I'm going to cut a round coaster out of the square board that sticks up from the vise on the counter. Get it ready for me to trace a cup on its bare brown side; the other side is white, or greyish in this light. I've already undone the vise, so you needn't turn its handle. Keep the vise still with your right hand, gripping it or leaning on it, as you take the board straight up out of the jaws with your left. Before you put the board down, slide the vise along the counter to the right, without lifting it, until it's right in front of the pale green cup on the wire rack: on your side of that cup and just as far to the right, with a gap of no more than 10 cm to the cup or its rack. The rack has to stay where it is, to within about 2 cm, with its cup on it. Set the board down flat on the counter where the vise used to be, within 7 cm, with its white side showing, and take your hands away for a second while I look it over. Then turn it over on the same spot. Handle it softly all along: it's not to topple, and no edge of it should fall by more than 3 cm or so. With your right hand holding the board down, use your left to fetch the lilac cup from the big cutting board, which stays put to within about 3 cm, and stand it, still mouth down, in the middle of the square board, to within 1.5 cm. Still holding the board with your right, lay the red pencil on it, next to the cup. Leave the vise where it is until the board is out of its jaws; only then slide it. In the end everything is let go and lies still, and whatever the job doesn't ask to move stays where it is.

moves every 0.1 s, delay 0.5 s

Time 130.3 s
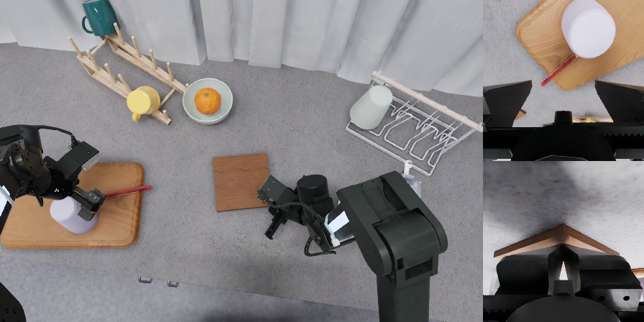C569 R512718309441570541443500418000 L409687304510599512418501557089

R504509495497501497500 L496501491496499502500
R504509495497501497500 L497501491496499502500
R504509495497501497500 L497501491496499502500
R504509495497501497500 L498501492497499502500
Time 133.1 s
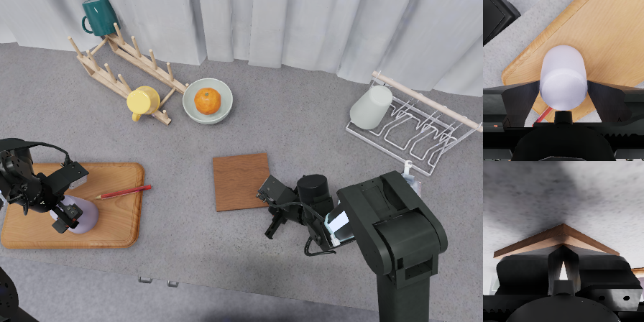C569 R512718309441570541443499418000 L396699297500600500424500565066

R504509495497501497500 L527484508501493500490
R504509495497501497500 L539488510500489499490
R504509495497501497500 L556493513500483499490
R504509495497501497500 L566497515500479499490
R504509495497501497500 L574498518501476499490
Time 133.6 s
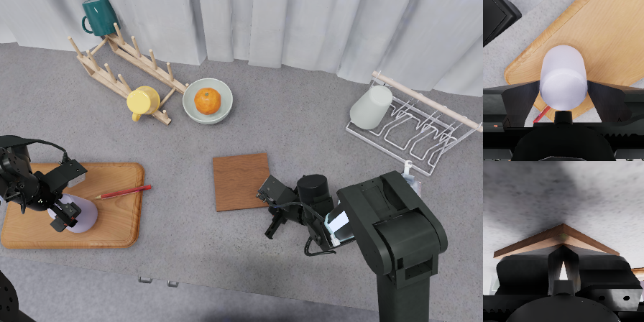C569 R512718309441570541443499418000 L397695298500600500423500564066

R504509495497501497500 L576499518501474499490
R504509495497501497500 L577499519501473499490
R504509495497501497500 L577500519500473499490
R504509495497501497500 L576500519500472500490
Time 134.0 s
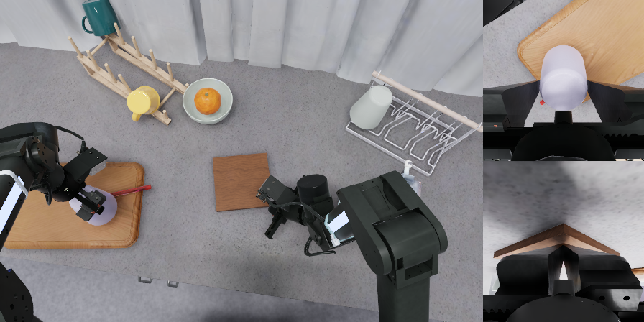C569 R512718309441570541443499418000 L410691301500600500417500556066

R504509495497501497500 L576500518500472500490
R504509495497501497500 L576502517500473500490
R504509495497501497500 L575503517500473500490
R504509495497501497500 L567508515499475501490
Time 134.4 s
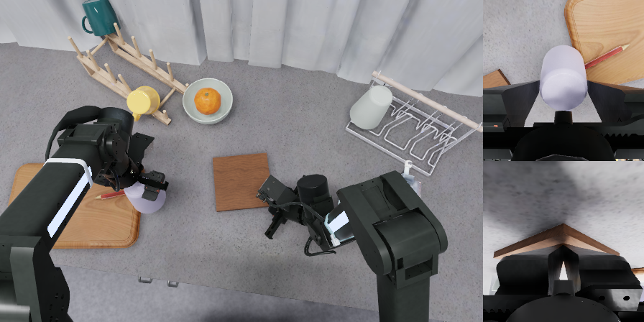C569 R512718309441570541443499418000 L443691308502600500404501528066

R504509495497501497500 L560511513499477501490
R504509495497501497500 L543513510499482501490
R504509495497501497500 L532513507500486502490
R504509495497501497500 L516511505500492502490
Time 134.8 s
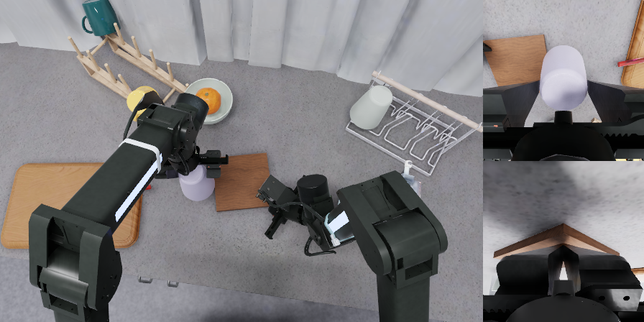C569 R512718309441570541443499418000 L473691316503600501400503497066

R504509495497501497500 L507509503500496502490
R504509495497501497500 L500505502
R504509495497501497500 L499502502
R504509495497501497500 L499502502
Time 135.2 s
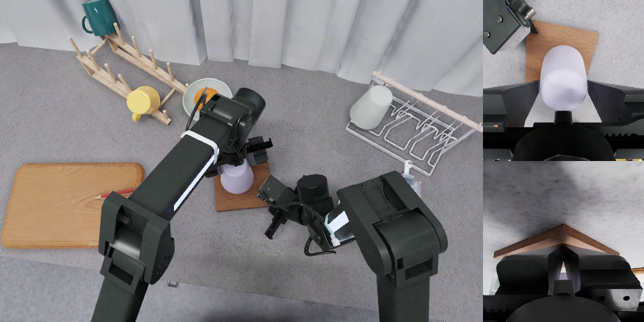C569 R512718309441570541443499418000 L494694320504600500403504475066

R504509495497501497500 L499502502
R504509495497501497500 L499502502
R504509495497501497500 L499502502
R504509495497501497500 L499502502
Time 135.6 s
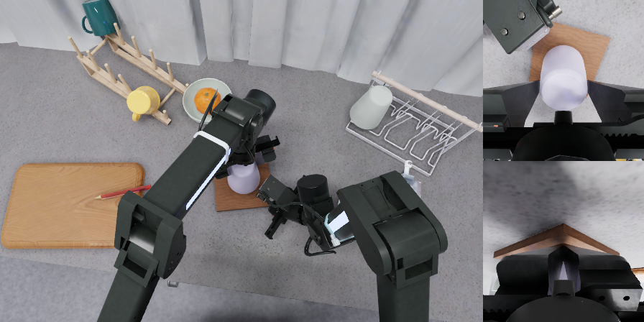C569 R512718309441570541443499418000 L498697321503600500405503468066

R504509495497501497500
R504509495497501497500
R504509495497501497500
R504509495497501497500
R504509495497501497500
R504509495497501497500
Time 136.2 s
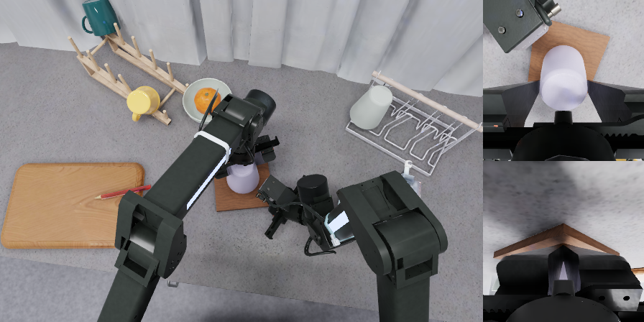C569 R512718309441570541443499418000 L498697321502600500405502468066

R504509495497502497500
R504509495497501497500 L500501500
R504509495497501497500 L500503500
R504509495497501497500 L500506500
R504509495497501497500 L499509499
R504509495497501497500 L499511499
R504509495497501497500 L500509499
R504509495497501497500 L500507500
R504509495497501497500 L500505500500500500518
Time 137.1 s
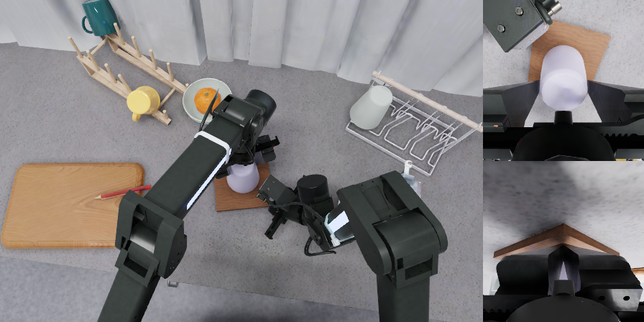C569 R512718309441570541443499418000 L498698322502600501405502468066

R504509495497501497500 L499505500500500500518
R504509495497501497500 L499505500500500500515
R504509495497501497500 L499503499
R504509495497501497500 L499502499
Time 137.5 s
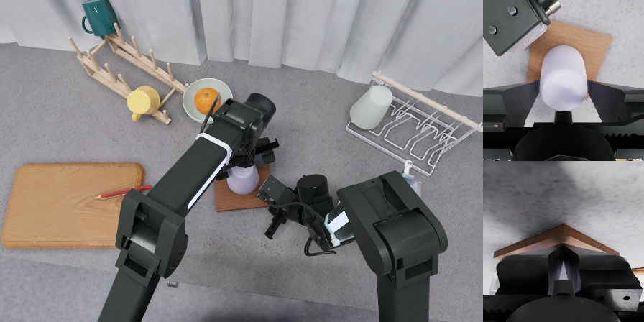C569 R512718309441570541443499418000 L498700321502600500405502468066

R504509495497501497500 L499502498
R504509495497501497500 L499502499
R504509495497501497500 L499498500
R504509495497501497500 L500496500
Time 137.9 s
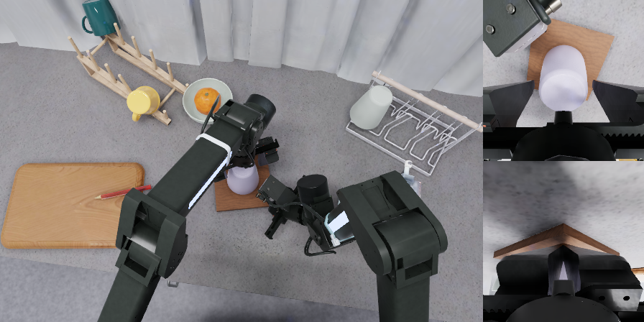C569 R512718309441570541443499418000 L498701322502600501405502468082

R504509495497501497500 L500486500
R504509495497501497500 L499476499
R504509495497501497500 L497470499501501500500
R504509495497501497500 L494467499501502499500
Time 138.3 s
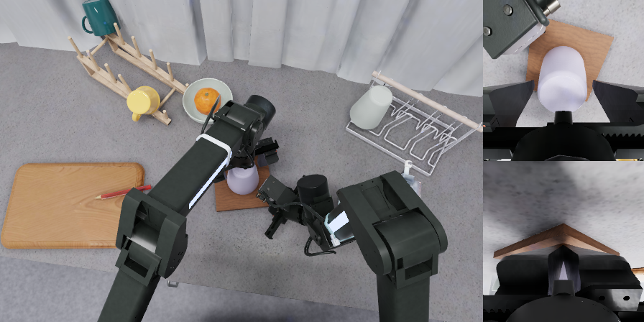C569 R512718309441570541443499418000 L498702321502600500405502468082

R504509495497501497500 L483476499504509498500
R504509495497501497500 L473486498507514496500
R504509495497501497500 L460493500512522493500
R504509495497501497500 L453495503516529491500
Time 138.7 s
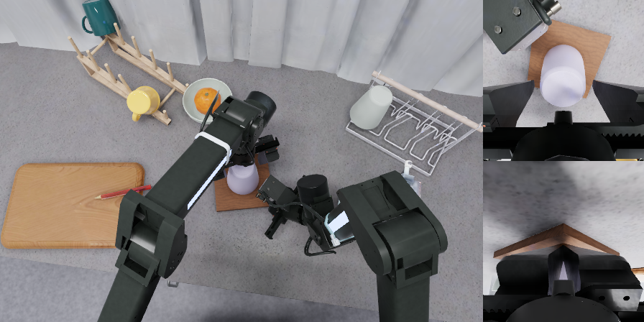C569 R512718309441570541443499418000 L498699321501600500405502468082

R504509495497501497500 L446495503519535489500
R504509495497501497500 L442494503520538489500
R504509495497501497500 L441494502521540489460
R504509495497501497500 L442493501522542489460
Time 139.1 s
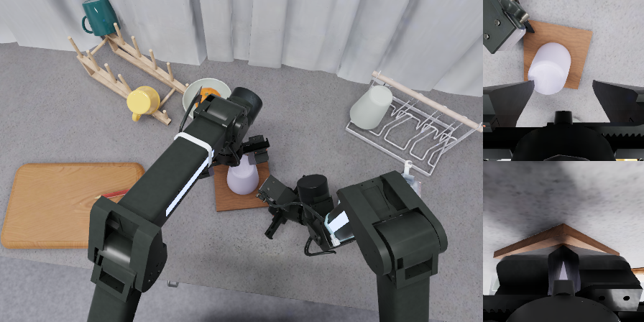C569 R512718309441570541443499418000 L490690319504600504402504479082

R504509495497501497500 L442496499522543489470
R504509495497501497500 L442498497521543489490
R504509495497501497500 L442505495521543489500
R504509495497501497500 L443513492520543489500
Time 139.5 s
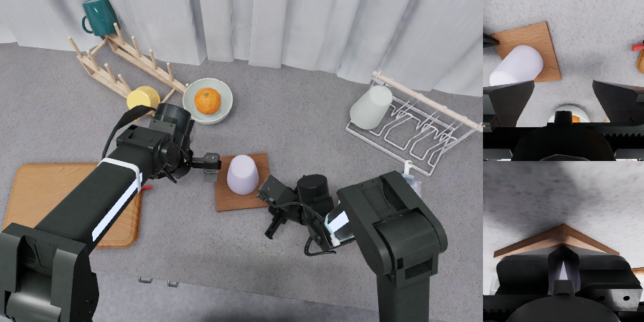C569 R512718309441570541443499418000 L466690317520596519403516519076

R504509495497502497500 L448519490519541488500
R504509495497501497500 L452520489518538488500
R504509495497501497500 L464520490516531489500
R504509495497501497500 L473519492513525491500
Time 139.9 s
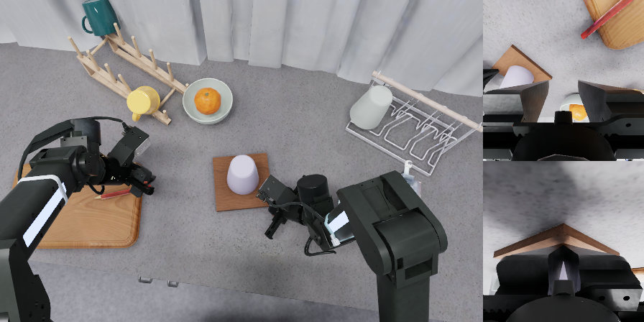C569 R512718309441570541443499418000 L441691316542587525425517564041

R504509495497501497500 L487514496509516493500
R504509495497501497500 L496509497506510494500
R504509495497501497500 L502501499503504495500
R504509495497501497500 L504497501502501496500
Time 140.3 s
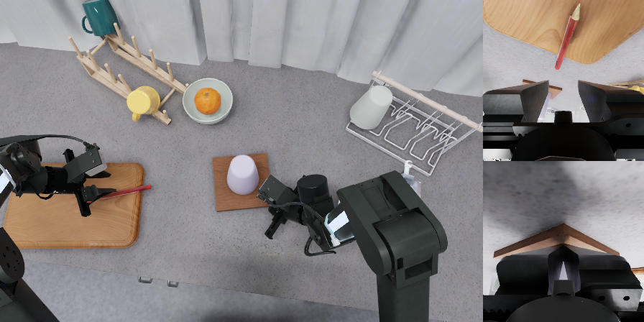C569 R512718309441570541443499418000 L418701313561577518462508592041

R504509495497501497500 L504494501501499496500
R504509495497501497500 L504494501501499496500
R504509495497501497500 L504494501501499496500
R505509495497501497500 L504494501501499496500
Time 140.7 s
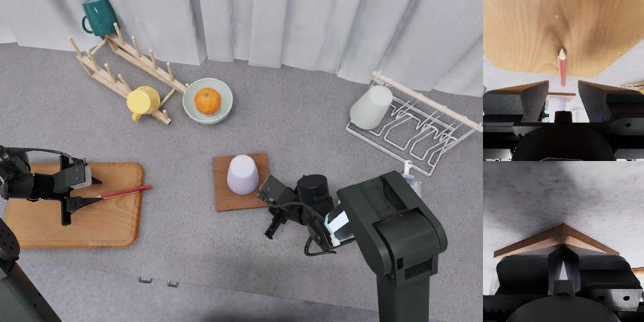C569 R512718309441570541443499418000 L411708312567573512481501598041

R505509495497501497500 L503496501501499497500
R504509495497501497500 L501498501
R504509495497502497500
R504509495497502497500
R504509495497501497500
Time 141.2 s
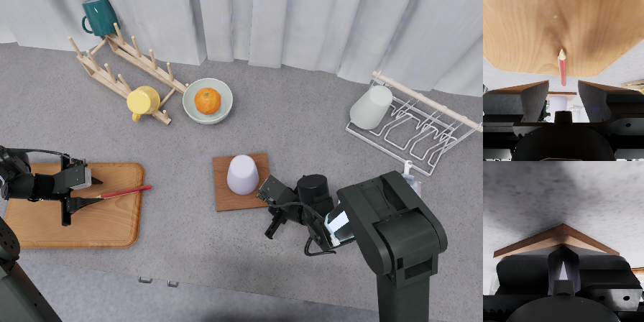C569 R512718309441570541443499418000 L411708312569572512482500598041

R505509495497501496500
R504509495497501496500
R504509495497501497500
R505509495497502497500
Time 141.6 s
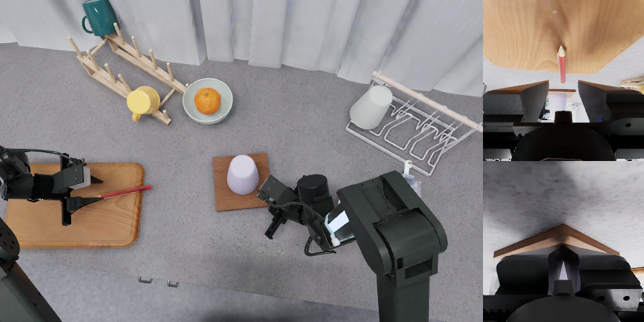C569 R512718309441570541443499418000 L412708312570570513482500598041

R504509495497502497500 L502504500
R504509495497501497500 L503508500
R505509495497501496500 L505517501
R505509495497501496500 L507523501500501500500
R504509495497502497500 L505522501
R504509495496502497500 L503517501
R504509495497501496500 L501512501
R505509495497501496500 L501510501
R505509495497501496500 L502506501499500500465
R505509495497502497500 L502503501500500501465
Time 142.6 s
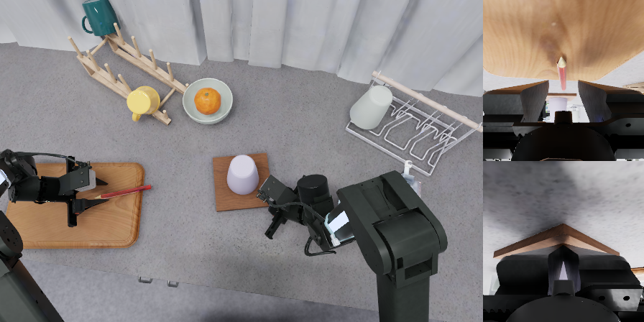C569 R512718309441570541443499418000 L413713312570570513482499598041

R504509495497502497500 L501502501500500501478
R504509495497501497500 L500502500
R505509495497501496500
R504509495497501496500
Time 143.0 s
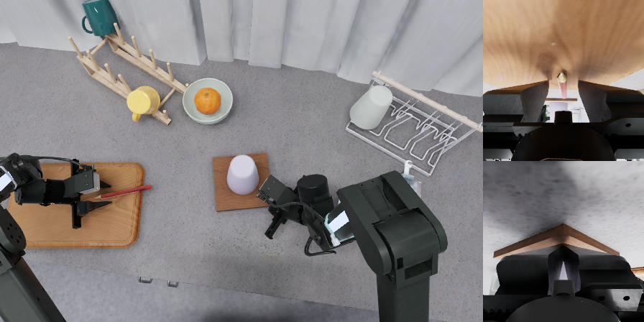C569 R512718309441570541443499418000 L413717312570570513482499598041

R505509495497502497500 L500501500
R505509495497502497500 L500500500
R504509495497501497500 L500493500
R504509495497501496500 L500486499
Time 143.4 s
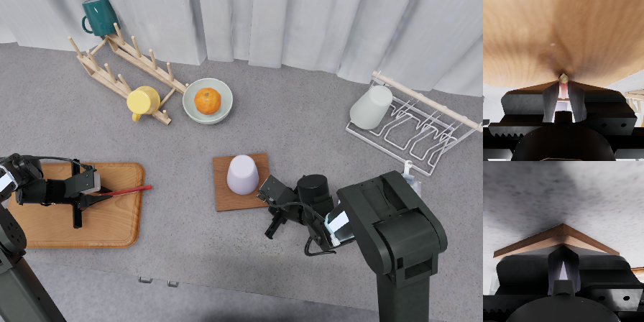C569 R512718309441570541443499418000 L413717312570570513482500598011

R505509495497501496500 L503479500
R505509495497501497500 L507476501
R504509495497502497500 L516481503499501499490
R504509495497502497500 L522485505
R505509495497501496500 L532491509499501499490
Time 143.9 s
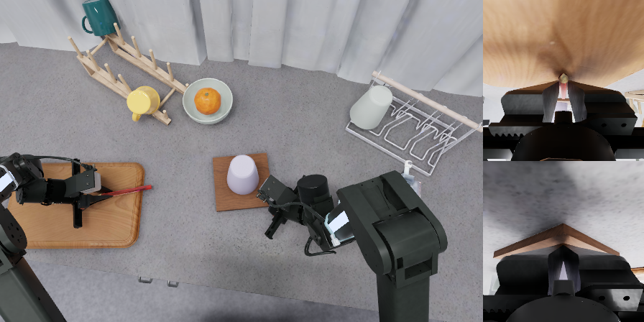C569 R512718309441570541443499418000 L414717312570570513482499598011

R505509495497501496500 L537494514
R505509495497501496500 L543496517501501499490
R504509495496502497500 L544496518
R505509495496502497500 L545496519501501498490
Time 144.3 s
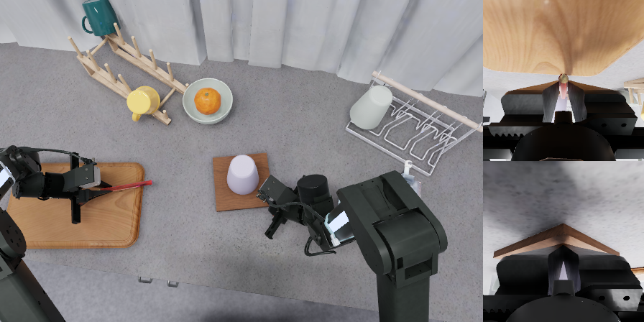C569 R512718309441570541443499418000 L417710313569571512483499599011

R505509495497501497500 L545495520
R504509495497501496500 L545495520501501498490
R504509495497501496500 L545495520
R505509495497502497500 L546496520501501498490
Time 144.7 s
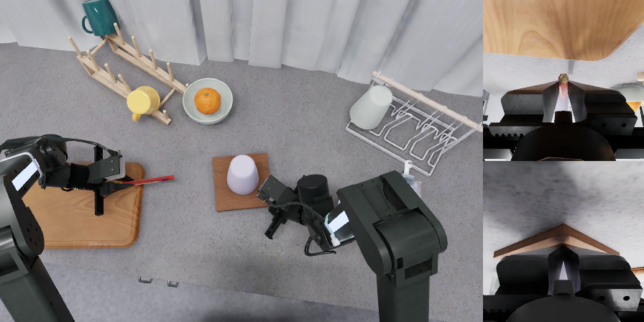C569 R512718309441570541443499418000 L431709317569571509487500599011

R505509495497502497500 L548499519
R504509495497501497500 L552502519501501499490
R504509495497501496500 L554504519
R504509495497501496500 L549507517501500499490
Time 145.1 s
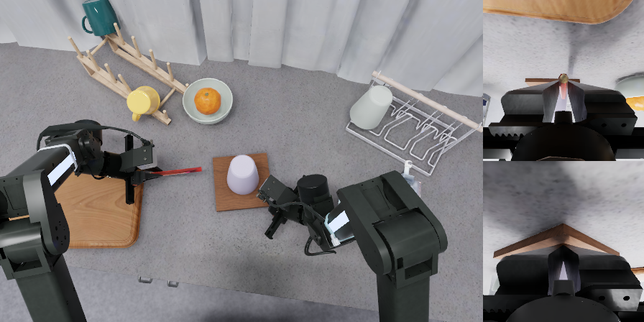C569 R512718309441570541443499418000 L449709324570571507489500599011

R505509495497501496500 L544508515
R505509495497502497500 L534509512
R505509495497502497500 L528508510500499500490
R504509495497501497500 L518506508
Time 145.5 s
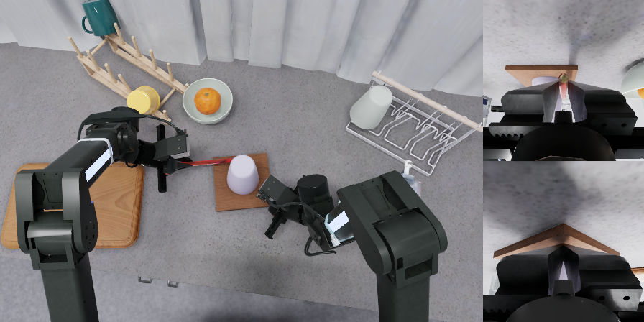C569 R512718309441570541443499418000 L468709330570571506492500600011

R504509495497501496500 L511505506
R504509495497501496500 L505503504
R505509495497501496500 L502501504
R505509495497502497500 L501499504
